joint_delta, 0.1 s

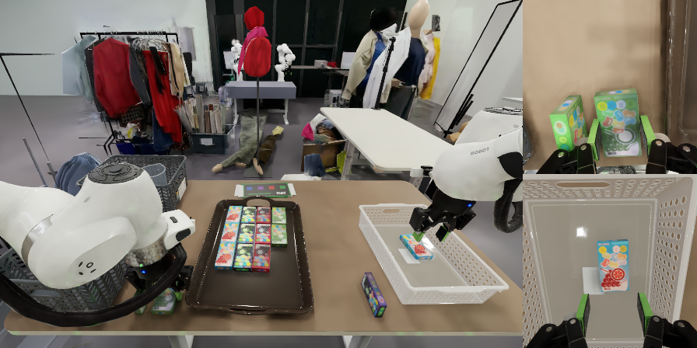R joints 4 -16 -9 -151 -2 142 -4, 436 -445 76, 9 1 -100, 4 -100 0, 58. L joints -22 -21 -12 -165 -1 150 -31, 306 218 18, 8 0 -100, -2 -100 0, 45. Camera -17 0 532, 86 0 -51, 1 -100 0

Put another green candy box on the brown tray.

R500500500500500500500499 L497484503503495483506499
